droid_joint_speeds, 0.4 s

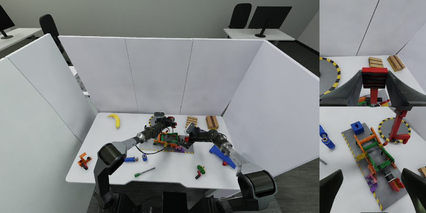R joints 15 89 -57 49 40 -78, 338 -113 198, 36 60 -72, 86 -51 1, 99. L joints -37 108 -75 -22 -7 -4, 455 -26 232, 76 -52 -39, -36 -83 41, 38. Camera -95 19 944, 68 4 -73, 5 -100 0

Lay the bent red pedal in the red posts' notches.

[-0.35, 0.09, 0.42, -0.11, -0.01, -0.25, 0.00, 0.05, 0.60, -1.11, -0.69, 1.14, 1.41, 0.73]
